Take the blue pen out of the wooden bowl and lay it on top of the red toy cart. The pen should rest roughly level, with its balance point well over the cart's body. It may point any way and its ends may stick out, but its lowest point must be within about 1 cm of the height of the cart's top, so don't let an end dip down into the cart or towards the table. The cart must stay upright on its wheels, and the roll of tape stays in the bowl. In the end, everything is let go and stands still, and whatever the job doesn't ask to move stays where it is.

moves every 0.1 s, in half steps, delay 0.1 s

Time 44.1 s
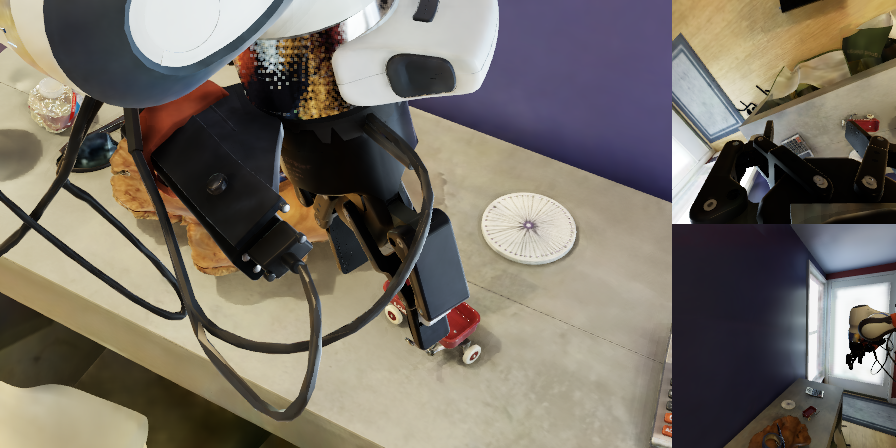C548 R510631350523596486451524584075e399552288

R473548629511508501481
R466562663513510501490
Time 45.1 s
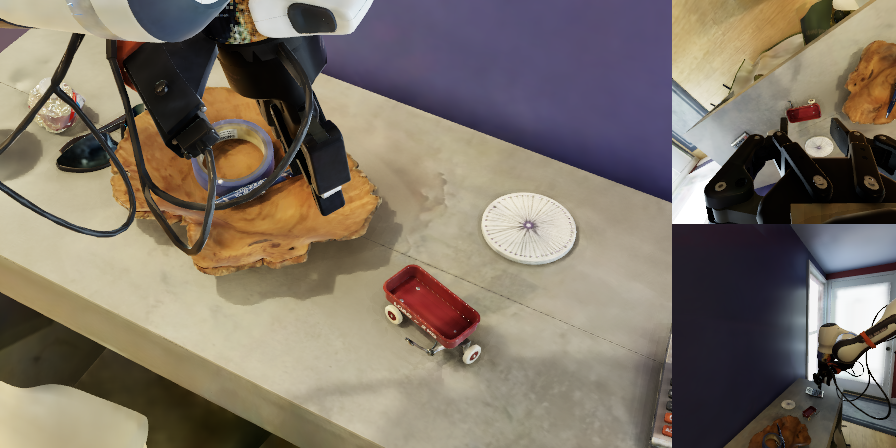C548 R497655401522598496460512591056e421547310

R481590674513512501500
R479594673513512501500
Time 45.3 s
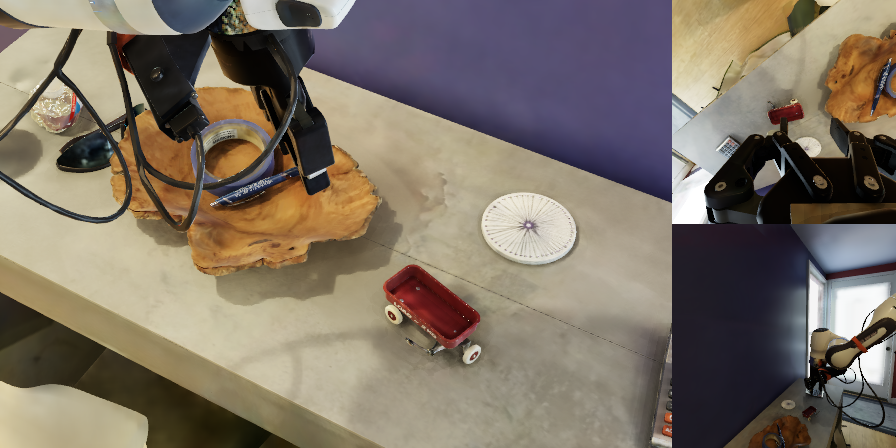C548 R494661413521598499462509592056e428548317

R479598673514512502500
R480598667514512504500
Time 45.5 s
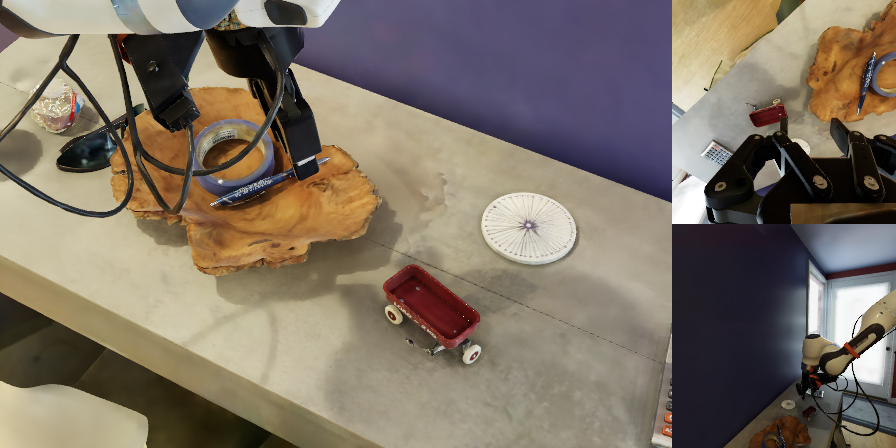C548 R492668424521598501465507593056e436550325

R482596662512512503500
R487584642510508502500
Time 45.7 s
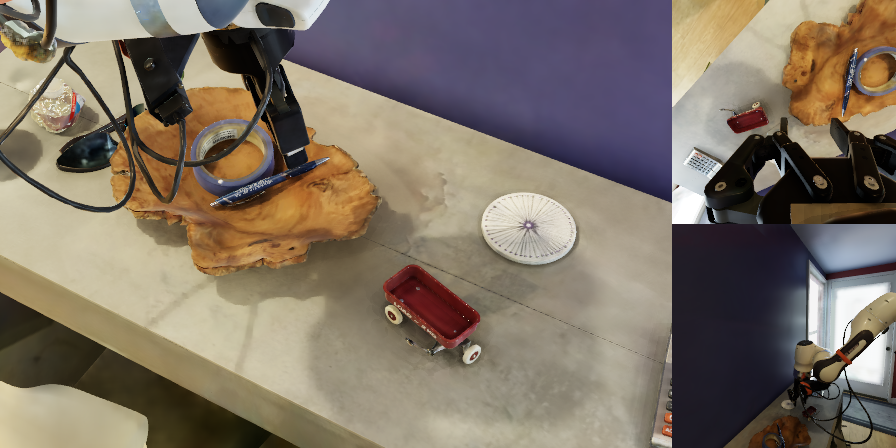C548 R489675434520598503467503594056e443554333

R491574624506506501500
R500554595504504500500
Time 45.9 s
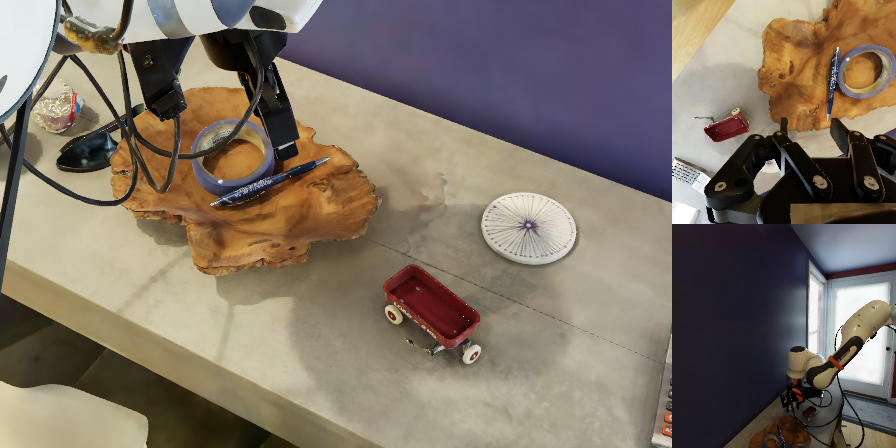C548 R487682444519598505469501595056e448559340

R505536571
R509516546
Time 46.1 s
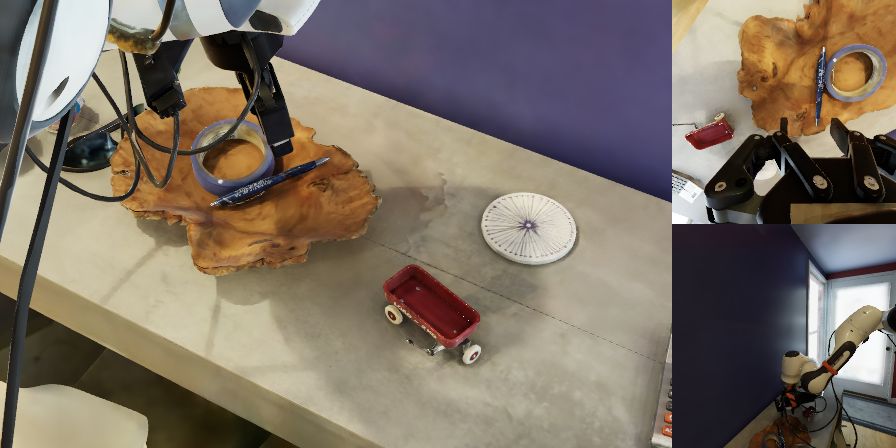C548 R486686450518598505469500595056e451563345

R513502528
R512496517
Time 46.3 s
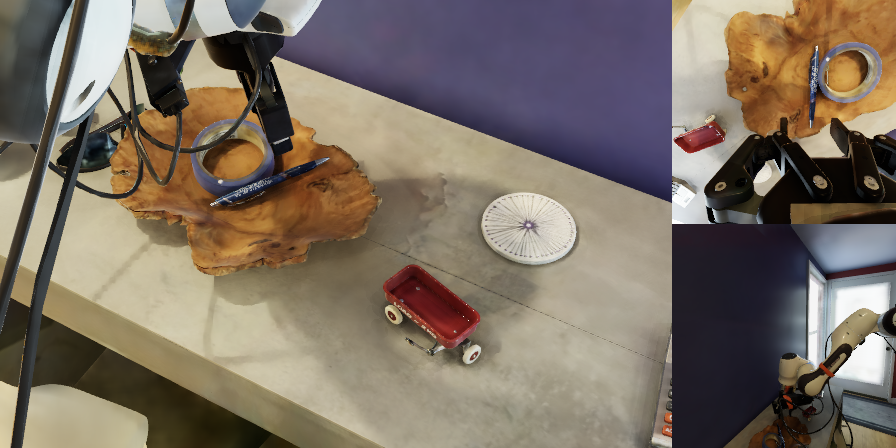C548 R486688452517598506469500595056e452565347

R510494511
R509494509
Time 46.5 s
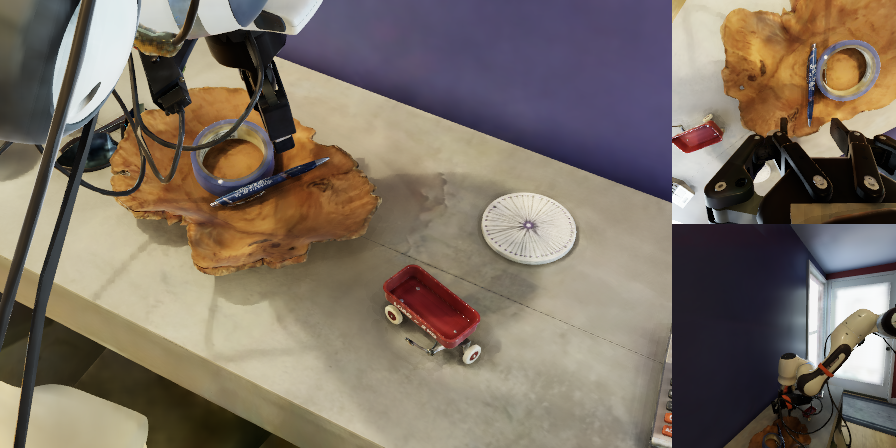C548 R486688453518598506470499595056e452566348

R507494508
R506496507
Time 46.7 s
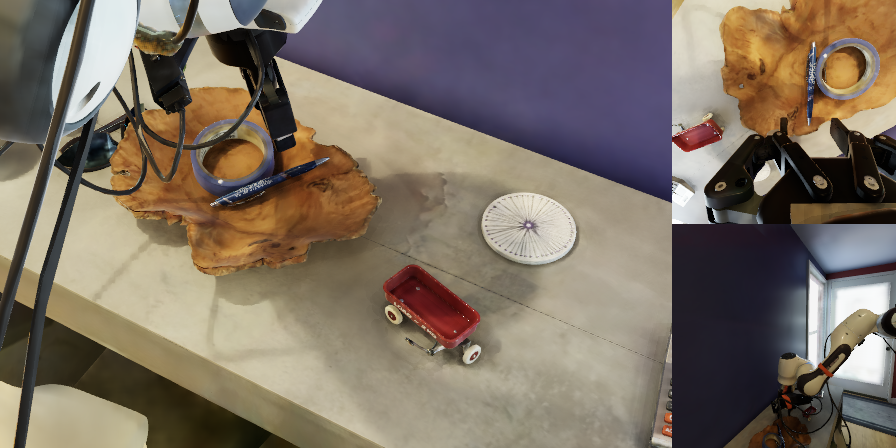C548 R487688454518598506470499595056e452566348

R505498504
hold
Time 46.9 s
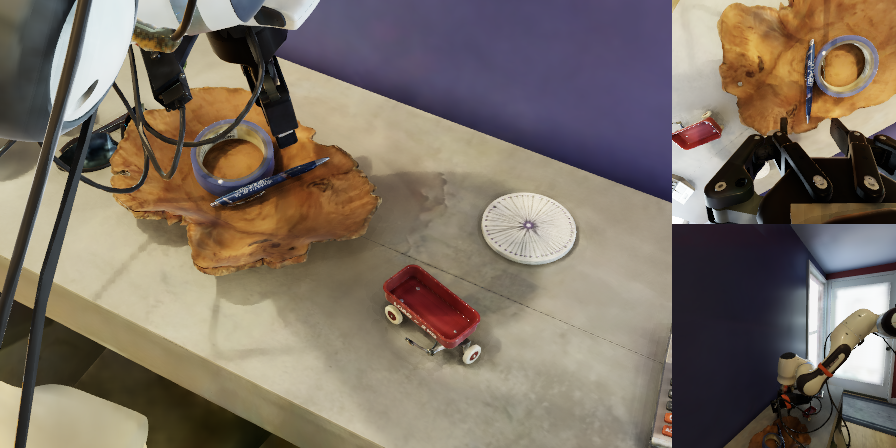C548 R487688454519598507470499595056e452566348

hold
hold
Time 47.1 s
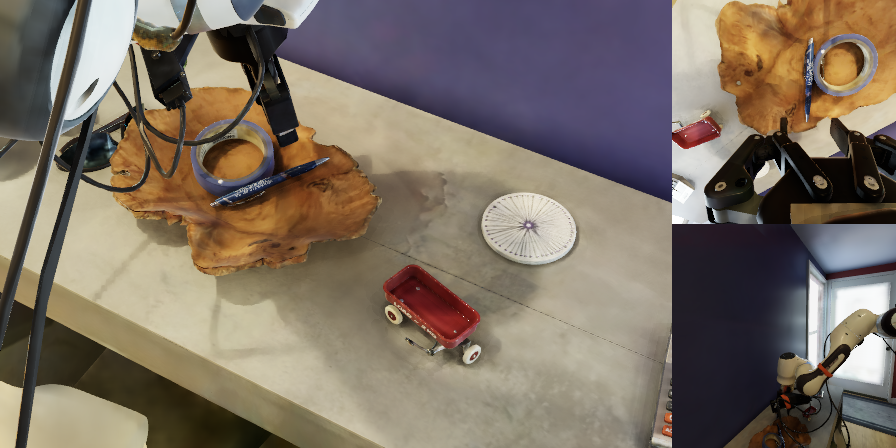C548 R487688455519598507470499595056e452566349

hold
hold
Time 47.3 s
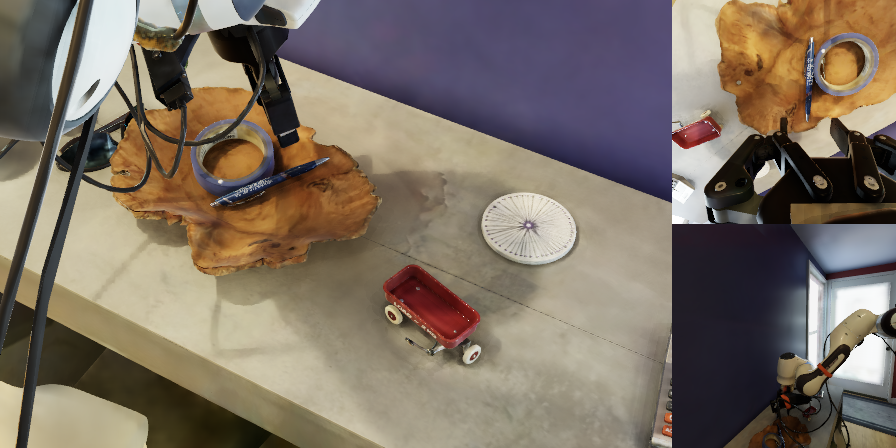C548 R487688455519598507470500595056e452566349

hold
hold
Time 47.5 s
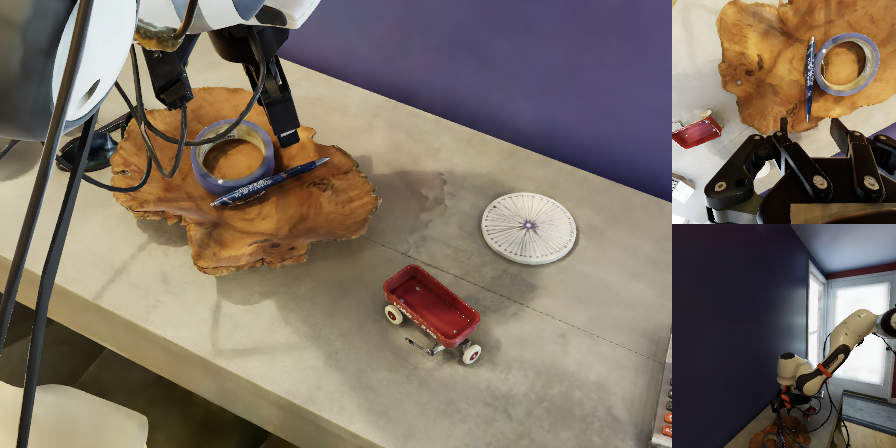C548 R487688454519598506470500595056e452566349

hold
R492520512500498500469
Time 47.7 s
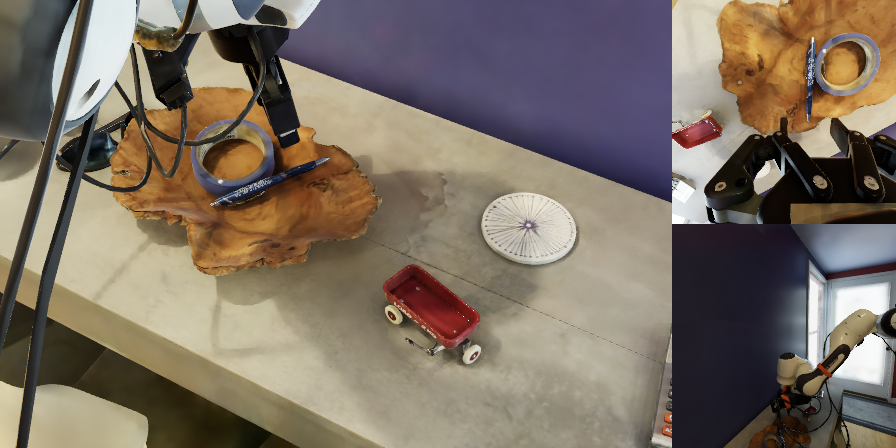C548 R487688454519598506470500595056e452566349

R488542525500496500469
R492566532500496500472
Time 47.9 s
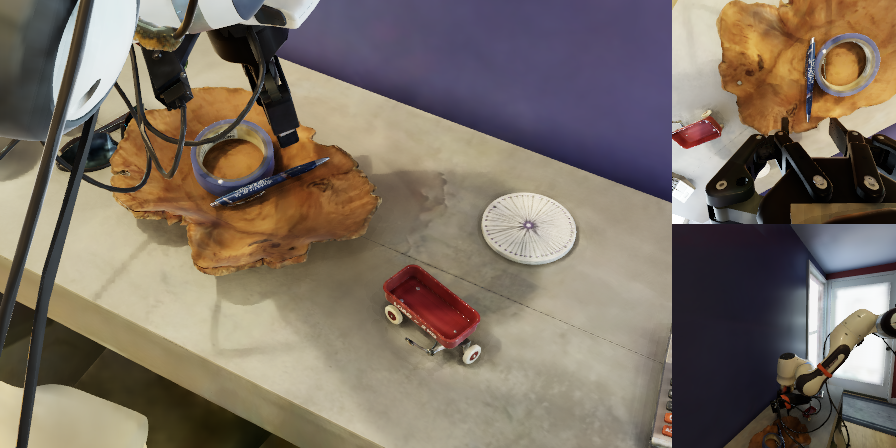C548 R487689455520598506469500595043e452567350

R499584535501496503482
R510588531501498503491
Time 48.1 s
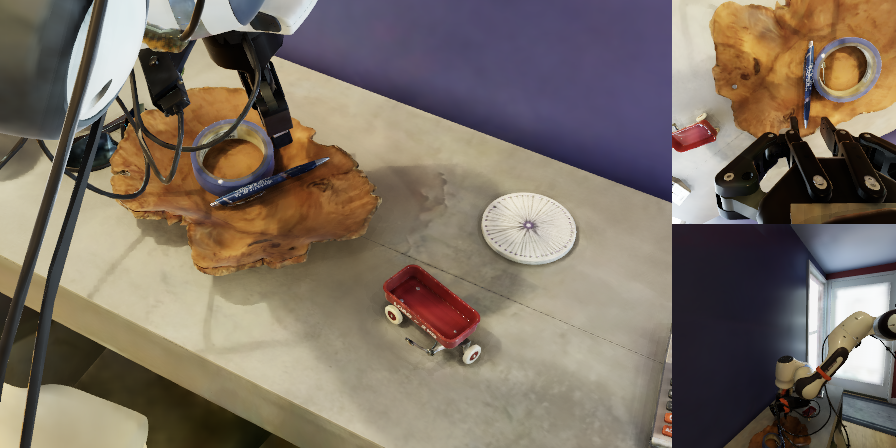C548 R486694456520598504468502595025e453570353

R517586530
R519576526506500501500
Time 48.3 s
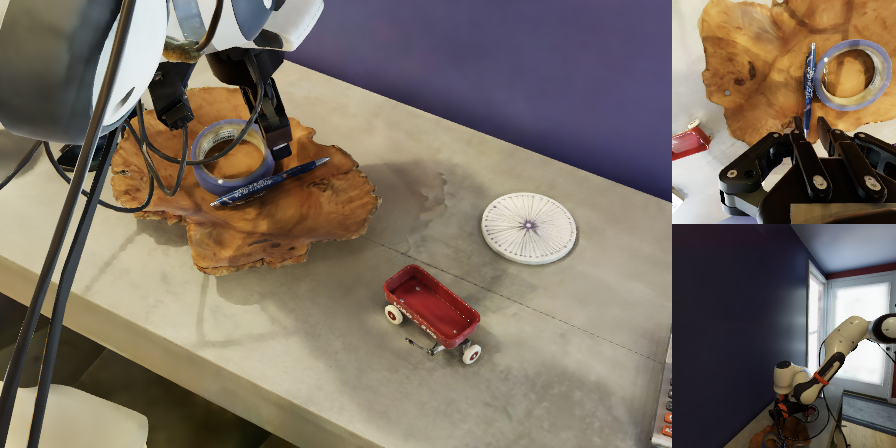C548 R486699457519598503468503595025e455573355

R515566525508500502500
R508550517508500502500
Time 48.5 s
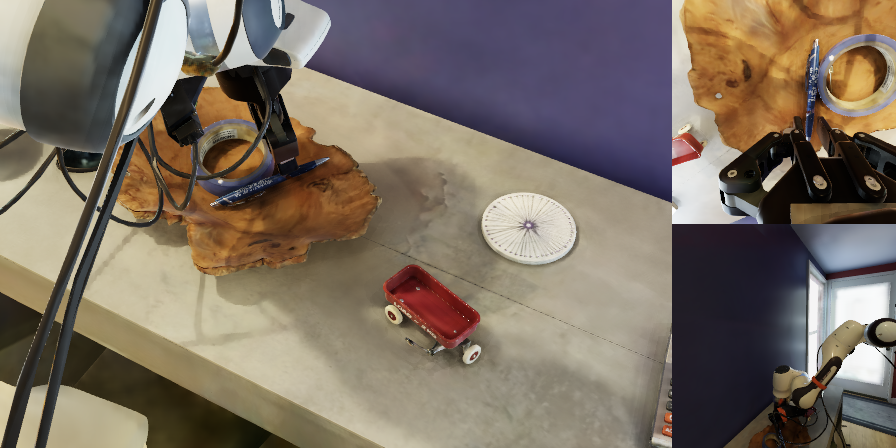C548 R488706458519598503469503595025e457577358

R503538512508498502500
R499522511507498499500
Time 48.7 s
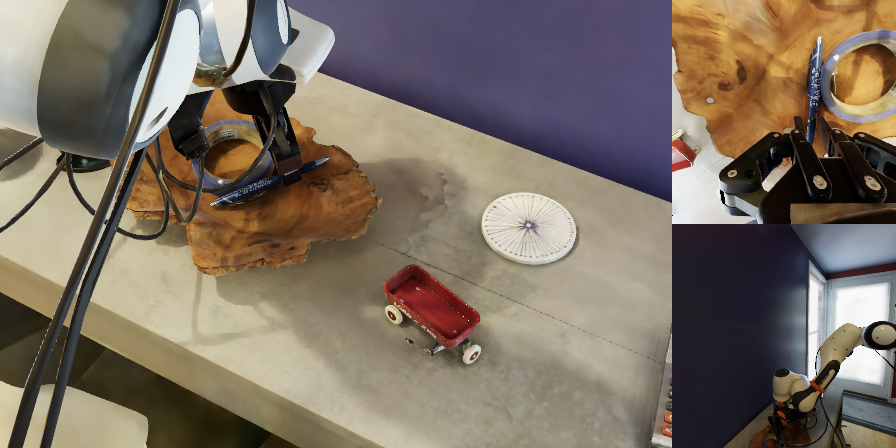C548 R488710458519598503469503595025e457579359

R499510511507498499500
R499502513507500499500
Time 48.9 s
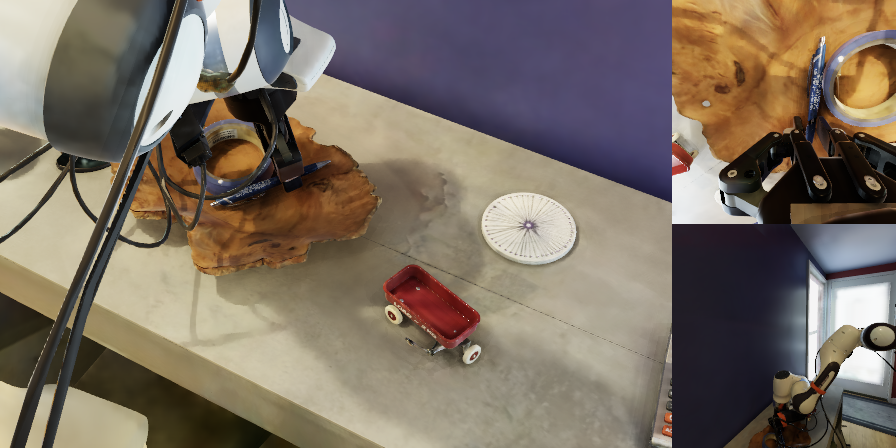C548 R488711458519598503468503595025e458579360

R499500513508500502500
R499500511508500502500
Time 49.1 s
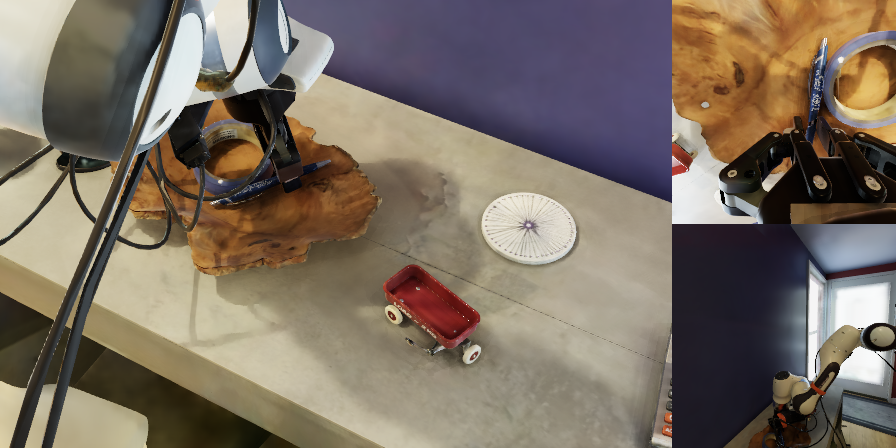C548 R488711458520598503468503595025e457580360

R500500509508500502500
R499502506
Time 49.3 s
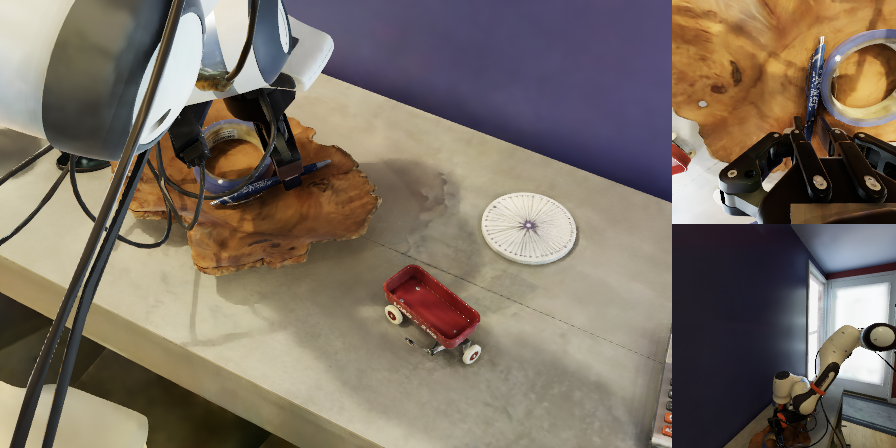C548 R488711459520598504468502595025e457580360

hold
R496502498
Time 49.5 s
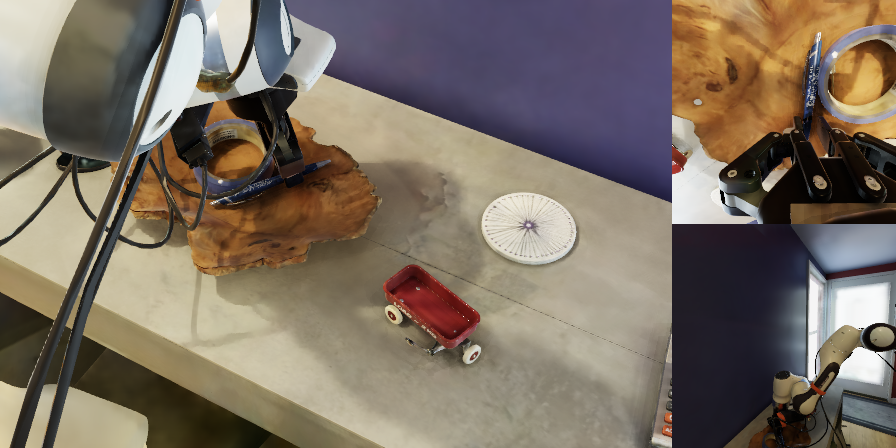C548 R489711460520598506468500595025e457580360

R495502496
R496500494
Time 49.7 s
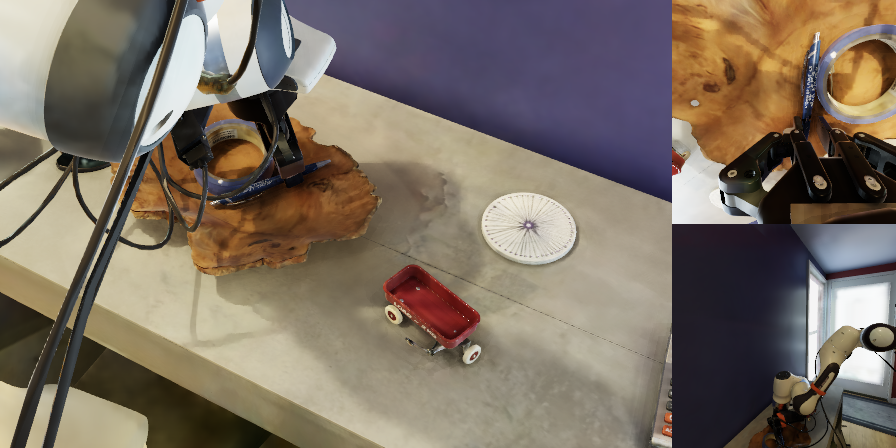C548 R489711460519598507468500595025e458580360

R498498495
R500498496
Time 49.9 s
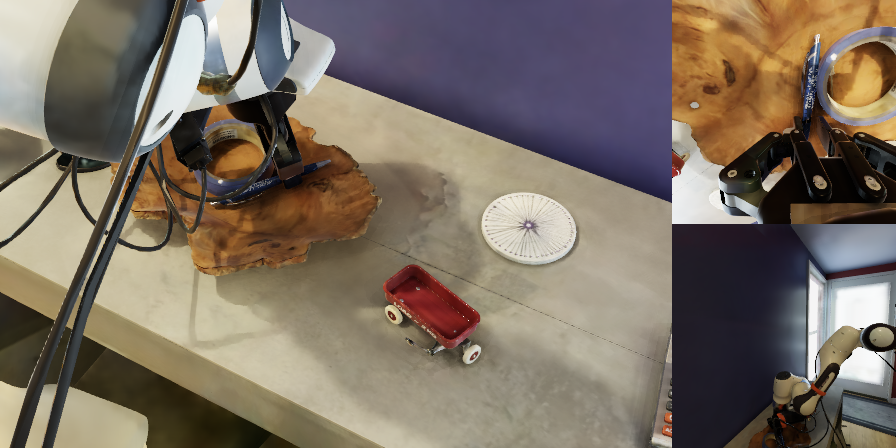C548 R488711459519598507468500595025e458580360

R502496496
R502496496
R499496497
R499496497500500500475
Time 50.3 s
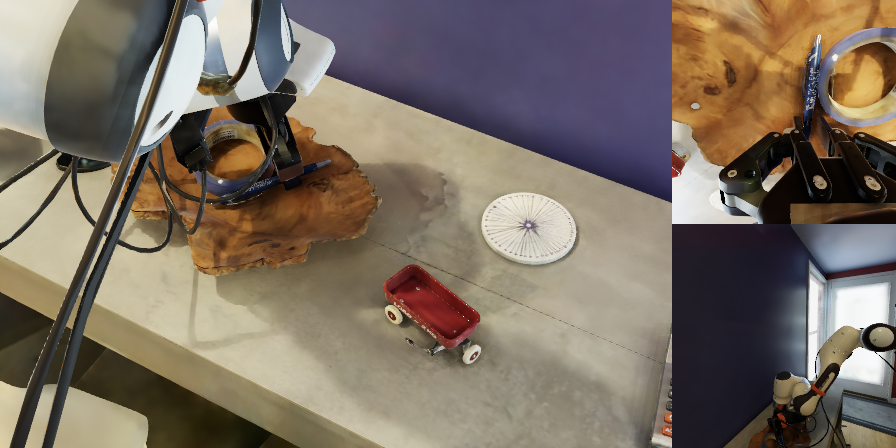C548 R488711459519598507468500595025e458580360

R499496497500500500475
R499496497498500499478
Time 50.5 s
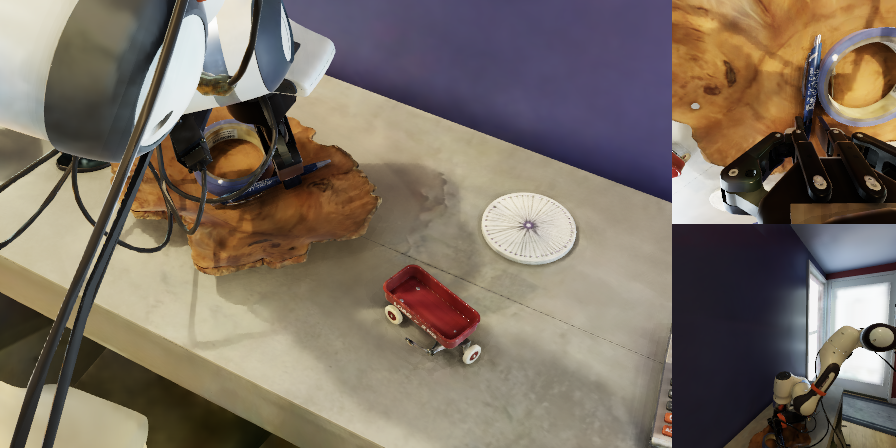C548 R488711459519598507468500595017e458580360

R499496497498500499488
R499496497498500499489
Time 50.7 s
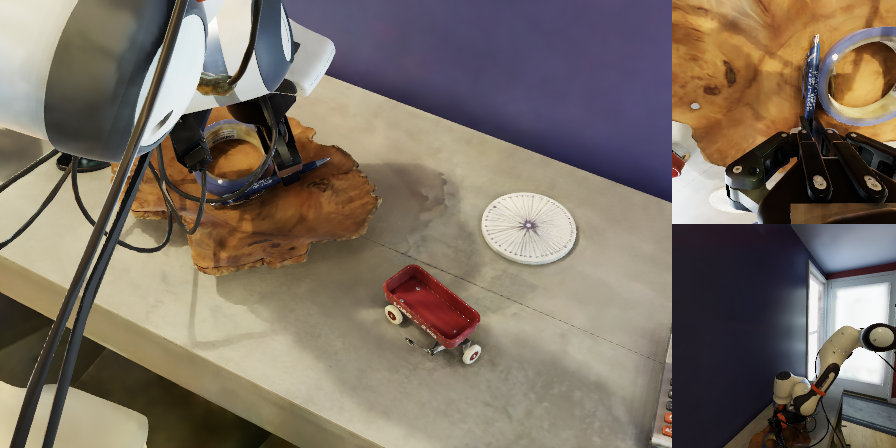C548 R488711459519598507468500595011e458580360

R499496497498500499489
R499496497
hold
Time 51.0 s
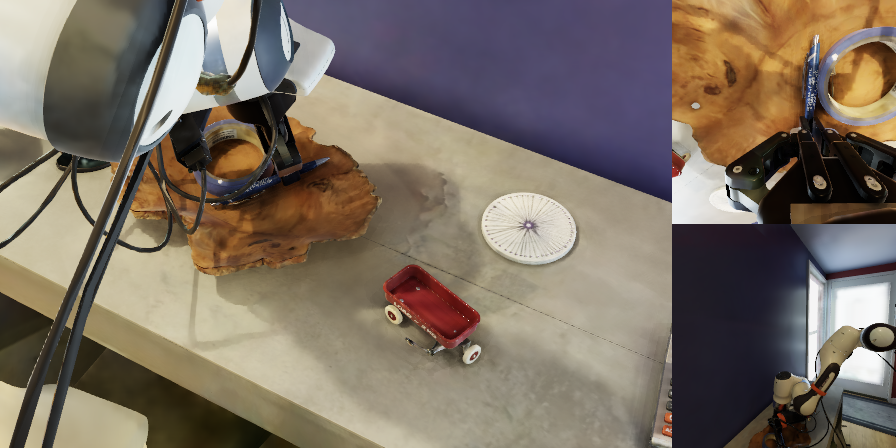C548 R488711459519598507468500595011e458580360

hold
hold
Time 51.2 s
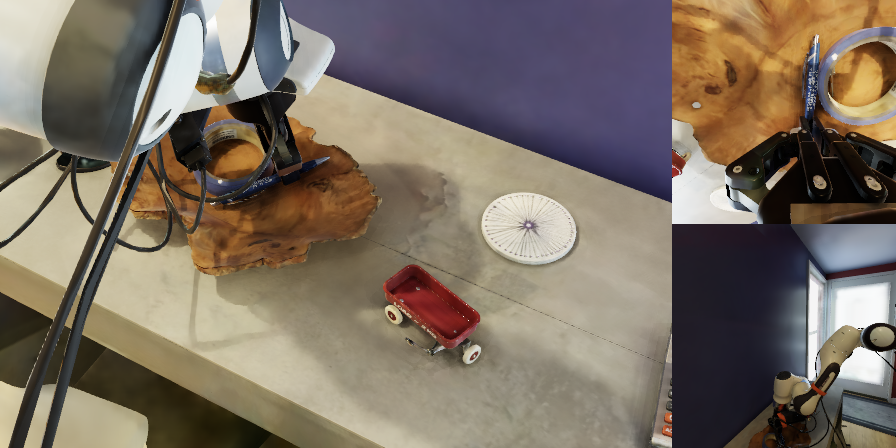C548 R488711459519598507468500595011e457579360

R502490496
R503480495
R511454481497496501490
R519430469496492505490
